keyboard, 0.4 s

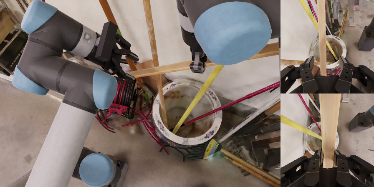R 160 448 277, 29 95 -6, -29 3 -96, 21. L -26 537 315, 69 72 -1, -20 17 -97, 55. Camera 1305, 0 92 39, 100 0 0

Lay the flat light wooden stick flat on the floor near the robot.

R> a11 f11 s7 k1 e3 j2 x21 L> x1
